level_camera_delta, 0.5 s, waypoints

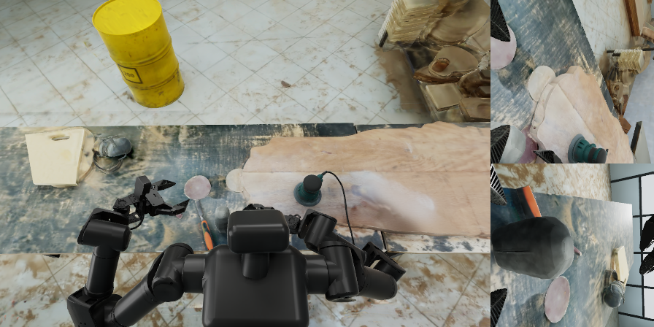R -62 1066 326, -89 42 19, 21 0 98, 94. L -255 946 415, 67 52 53, 66 -8 -75, 95. Camera 1153, -2 87 49, 100 3 0

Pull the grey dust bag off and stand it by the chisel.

R502496500501499499499 L499500500500500500499
